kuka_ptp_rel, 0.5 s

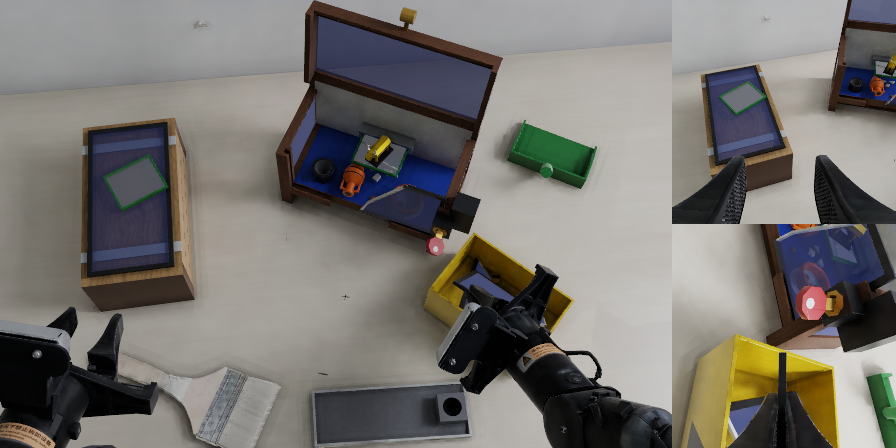R joints 33 86 -18 31 -31 -65, 305 -176 103, 81 20 -55, 56 -55 62, 4. L joints -15 45 -35 0 24 0, 258 227 282, 86 -23 -46, -28 -96 -2, 38. Camera 4 33 950, 44 -6 -89, -13 -99 0

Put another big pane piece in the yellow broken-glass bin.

R: PTP_REL {A1 -0.14, A2 1.67, A3 0.61, A4 -1.86, A5 -2.14, A6 2.07}
R: GRIP(0.0)
L: GRIP(38.0)
